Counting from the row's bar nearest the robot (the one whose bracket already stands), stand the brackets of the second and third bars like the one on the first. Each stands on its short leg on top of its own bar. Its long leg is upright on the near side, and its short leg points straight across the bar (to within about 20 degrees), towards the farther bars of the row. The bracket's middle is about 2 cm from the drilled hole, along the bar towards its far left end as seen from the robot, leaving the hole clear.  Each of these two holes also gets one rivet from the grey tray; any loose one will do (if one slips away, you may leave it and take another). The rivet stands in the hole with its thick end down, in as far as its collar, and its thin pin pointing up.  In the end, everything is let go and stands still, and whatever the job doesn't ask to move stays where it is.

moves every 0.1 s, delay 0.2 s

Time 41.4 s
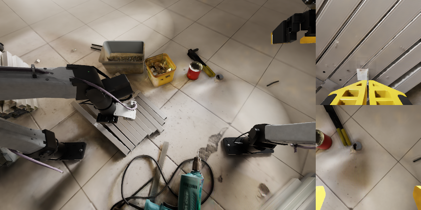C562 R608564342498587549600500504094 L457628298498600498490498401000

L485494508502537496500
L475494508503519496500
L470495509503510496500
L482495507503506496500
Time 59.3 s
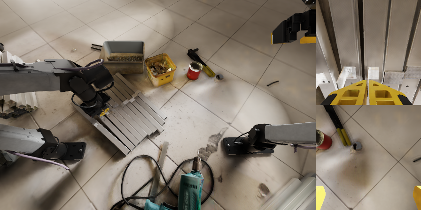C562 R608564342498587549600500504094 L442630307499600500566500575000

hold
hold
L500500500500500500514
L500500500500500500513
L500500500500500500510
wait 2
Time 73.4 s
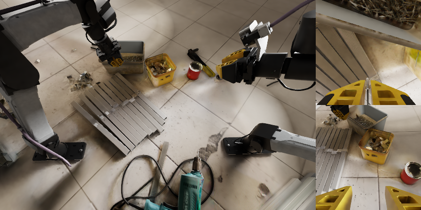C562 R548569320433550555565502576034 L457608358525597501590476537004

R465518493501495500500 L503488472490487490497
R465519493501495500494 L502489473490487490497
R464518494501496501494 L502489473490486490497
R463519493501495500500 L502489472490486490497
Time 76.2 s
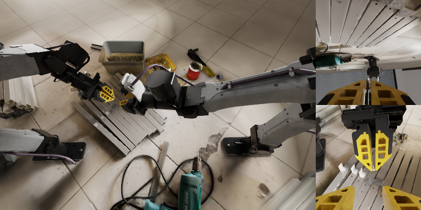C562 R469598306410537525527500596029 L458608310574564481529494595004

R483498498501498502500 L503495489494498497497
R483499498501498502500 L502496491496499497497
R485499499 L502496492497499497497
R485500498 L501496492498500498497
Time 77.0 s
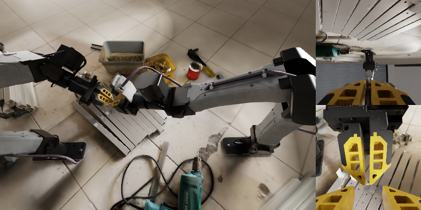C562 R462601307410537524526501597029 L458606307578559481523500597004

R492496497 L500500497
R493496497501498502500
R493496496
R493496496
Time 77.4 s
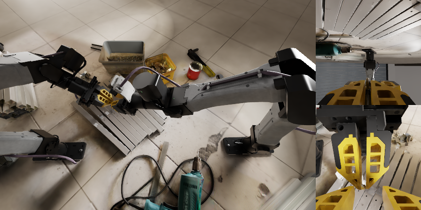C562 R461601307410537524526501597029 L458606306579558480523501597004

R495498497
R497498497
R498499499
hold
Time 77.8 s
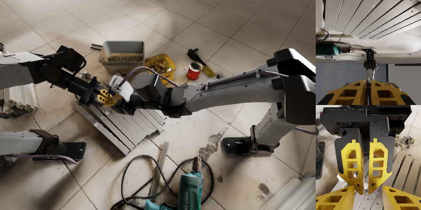C562 R459600306409536523525500597029 L458606306579558480523502597004

hold
hold
hold
R500500500500500500472
R500500500500500500472
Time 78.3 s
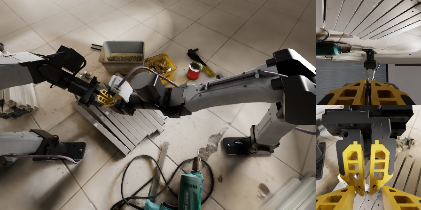C562 R459600306409535522524500597029 L458606306579558480523502597004

R500500500500500500491
hold
R501500502
R501500502
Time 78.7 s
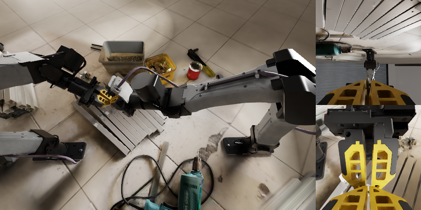C562 R459600306409535522523500597000 L458606306579558480523502597004

hold
hold
L500500501500500500516
L500500501500500500516
L501500501500500500512
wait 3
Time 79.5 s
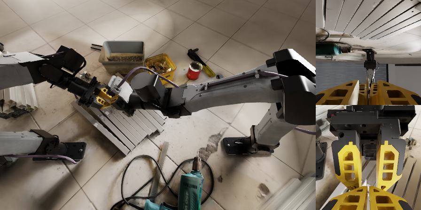C562 R459600306409535522523500597000 L458606306579558480523502597018

L497500501503506497500
L494500502507512494500
L492499505512518491500
L493494510517520487500
L494493512521522486500
L496493514523522486500
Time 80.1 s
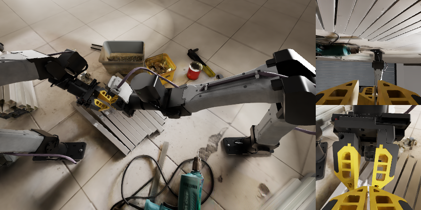C562 R459600305409535521523500597000 L456608304577557471534502594019

L497494518525522487500
L498495519525522489500
L498497520526521491500
L498500521526520492500
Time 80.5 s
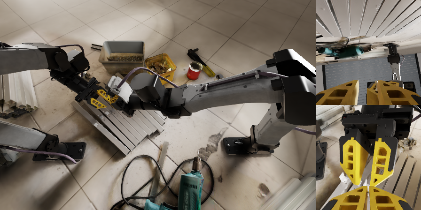C562 R459600305409535522523500597000 L454607305575554462553486584019

L496502520525520494500
L495503519524520495500
L495504518523521496496
L495505518523521496500
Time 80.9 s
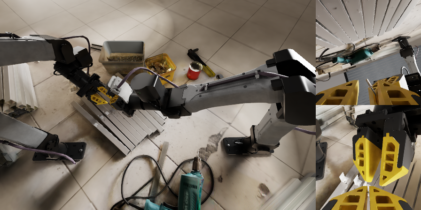C562 R459600305409535522523500597000 L454607309571556458566465566019

L495506517522521496500
L495506515521522496500
L495506514520523496500
L495507514520523495500
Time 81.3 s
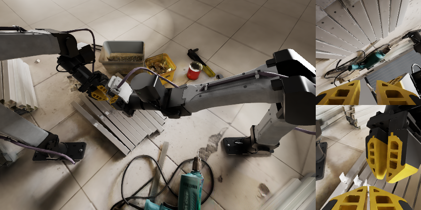C562 R459600305409535522523500597000 L454608313566560456574453548016

L496508513520524495500
L497508512519524495500
L497508511518525495495
L496508511518525494495
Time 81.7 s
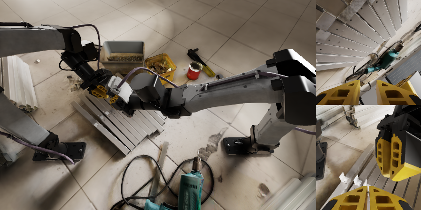C562 R459600305409535522523500597000 L453610316559565453580443520016

L496508511517525494500
L496508510517526494500
L497509509516526494500
L496510509515526494500
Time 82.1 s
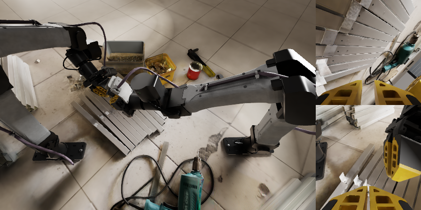C562 R459600305409535522523500597000 L452611318553569450578438497012

R495507496497506495500 L496510509514526494500
R490514493495512489500 L496511508514526494500
R483515491493517487500 L496511508513527493500
R477510490494519489500 L496511507513527493500
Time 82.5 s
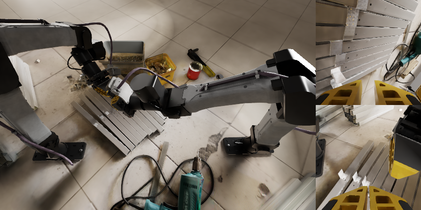C562 R459603305412541523526500597000 L452614319544572447569435468012

R478509494494521490500 L496511507512527493500
R479510497494523490500 L497511506511528493500
R480511497494522490500 L497511506511528492500
R480511497494522492500 L497512506510528492500
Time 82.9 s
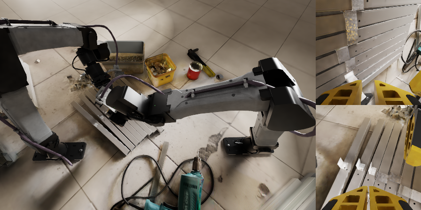C562 R455611300427560532540499592000 L451617320535575444554435447012

R481511499495518496500 L496512506510527492495
R483512501497515499500 L497512506509528492495
R489507502499510501500 L497509505507520494500
R491507503500506502500 L497509505506519495500
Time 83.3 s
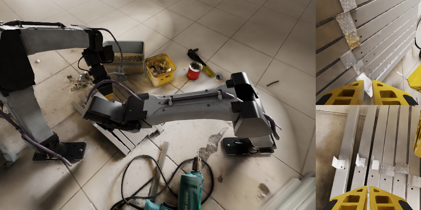C562 R450617299443572540556498583000 L451620320527577442533436430005

R492507503500504502500 L497508505505518495500
R491508503501502502500 L498509505505518495500
R492506502 L498507505504514497500
R494502502 L498507505504515496500
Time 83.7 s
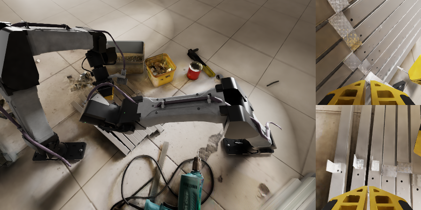C562 R449620299446572542560498580000 L450623319521578441516438423003

R495500502 L498509505505517495500
R495500502 L499509504504517496500
R495500502 L499510504505519495496
R496500501 L499511505505520495500
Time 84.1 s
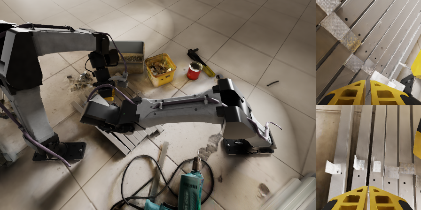C562 R448621300445572542560499580000 L450624319517579441505439421003

R497498501 L498510506505519495500
R498497500 L498508507504513496500
R499498500 L499506508504508497500
L500504508504505498500
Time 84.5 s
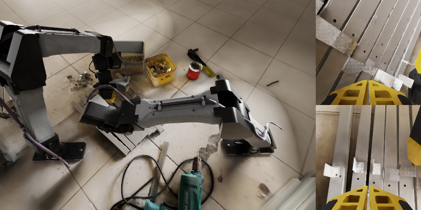C562 R447622300445571544561498579000 L450626318510579440489441420000

L500504508503504499500
L500503507503503499500
L501503507503502499500
L501503506
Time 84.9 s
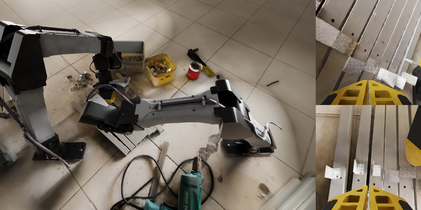C562 R447621300445571544561498579000 L449627318509580440483442420000

L500502504
L500501503
hold
hold
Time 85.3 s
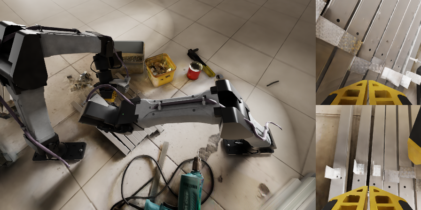C562 R447621300445571544561498579000 L449628319508581442482444419000

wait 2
R498503499
R495504499
R492506498501500501500
R491506498
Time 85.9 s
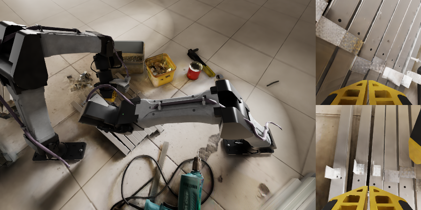C562 R447621300445571544561498579000 L450628320508581442481444419000

R491504498501500502500
R490501500501500503500
R492499501
R492499501502501502500
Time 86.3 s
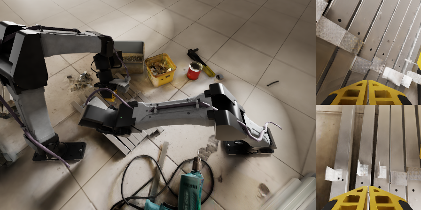C562 R444624300444570544561498579000 L450628320508581442481444419000

R491500500
R493500500
R496500500
R498498501
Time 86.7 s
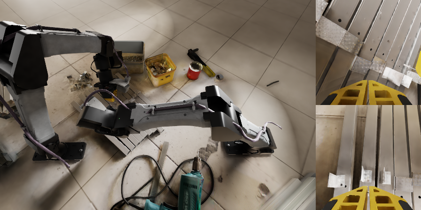C562 R442625300443569545561499579000 L450628320508581442481444419000

R498497501
R498497501
R498498501
hold
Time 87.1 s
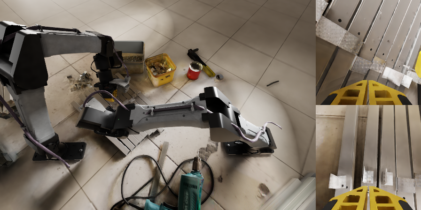C562 R442625300443569545561499579000 L450628320508581442481444419000

hold
hold
hold
hold
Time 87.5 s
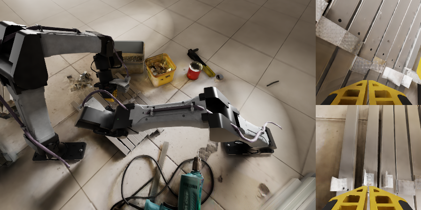C562 R441625300443568546562499579000 L450628320508581442481444419000

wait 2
R501502500
R501505500
R501507500
R501510500500500498500
R502512500
R502512500
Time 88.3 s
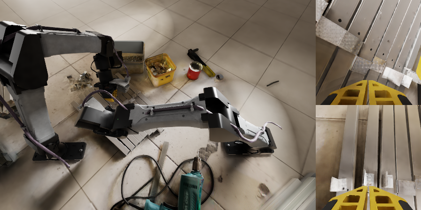C562 R441625300443568546562499579000 L450628320508581442481444419000

R502508500
R502507500
R502508500
R501509499
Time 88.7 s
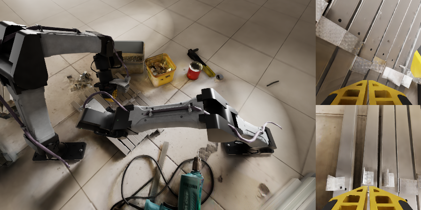C562 R441627300444569546562498579000 L450628320508581442481444419000

R502510500
R501511500
R501511500
R501511500
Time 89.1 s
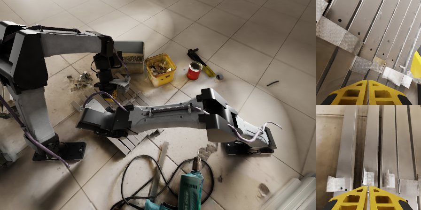C562 R441627300443568546562498579000 L450628320508581442481444419000

R501509500
R501509500
R502510499500499499500
R503513499
